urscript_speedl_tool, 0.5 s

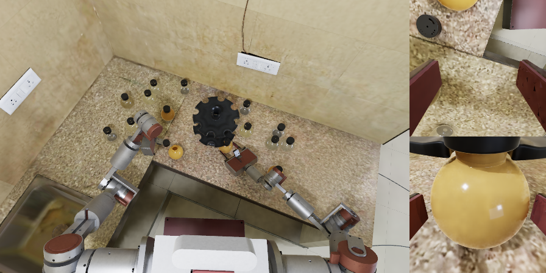R 155 1244 532, -55 32 77, 82 0 58, 83. L -233 1140 493, 0 100 0, -7 0 -100, 60. Camera 1300, 2 90 44, 100 -2 0

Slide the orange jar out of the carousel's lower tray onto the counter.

speedl(in_tool([-0.001, -0.001, 0.045, 0.00, 0.00, 0.00]), a=5) # right
rq_move(0) # right
speedl(in_tool([0.000, 0.000, 0.000, 0.00, 0.00, 0.00]), a=5) # left
rq_move(72) # left
